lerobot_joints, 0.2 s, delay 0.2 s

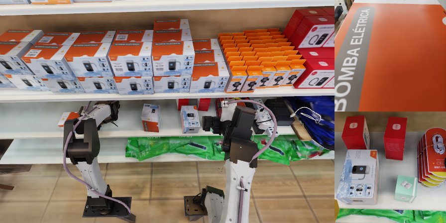R joints -18 51 65 -48 -16 -9, 272 -266 214, 85 2 -53, 2 -100 -2, 94. L joints 0 113 82 -57 -67 -88, 366 387 51, 0 93 -38, 100 0 0, 67. Camera -111 -55 748, 62 0 -78, -1 -100 -1
{"right_j1.pos": -17.5, "right_j2.pos": 50.7, "right_j3.pos": 64.6, "right_j4.pos": -47.8, "right_j5.pos": -15.7, "right_j6.pos": -9.1, "right_grip.pos": 100, "left_j1.pos": 0.5, "left_j2.pos": 112.8, "left_j3.pos": 81.5, "left_j4.pos": -57.3, "left_j5.pos": -67.3, "left_j6.pos": -88.4, "left_grip.pos": 71}

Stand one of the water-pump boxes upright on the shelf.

{"right_j1.pos": -17.5, "right_j2.pos": 50.7, "right_j3.pos": 64.6, "right_j4.pos": -47.8, "right_j5.pos": -15.7, "right_j6.pos": -9.1, "right_grip.pos": 100, "left_j1.pos": 0.5, "left_j2.pos": 112.2, "left_j3.pos": 81.0, "left_j4.pos": -57.1, "left_j5.pos": -67.1, "left_j6.pos": -88.1, "left_grip.pos": 53}
